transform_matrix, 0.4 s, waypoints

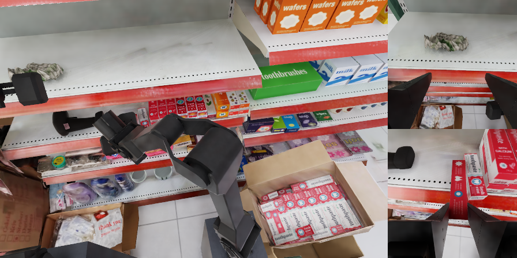R 365 24 33, 69 9 -72, 10 -99 -3, 23. L 354 231 289, 78 0 -63, 0 -100 1, 86. Camera -57 -113 619, 58 -9 -81, -17 -99 -1
right matrix: 0.715 0.104 0.691 0.365 0.056 -0.994 0.091 0.024 0.697 -0.026 -0.717 0.033; gripper: 0.023
left matrix: 0.626 0.004 0.780 0.354 0.009 -1.000 -0.002 0.231 0.779 0.009 -0.626 0.289; gripper: 0.086

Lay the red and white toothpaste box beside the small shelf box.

right matrix: 0.709 0.077 0.701 0.376 0.032 -0.997 0.077 0.027 0.705 -0.032 -0.709 0.025; gripper: 0.019
left matrix: 0.625 0.004 0.781 0.354 0.009 -1.000 -0.002 0.231 0.781 0.008 -0.625 0.289
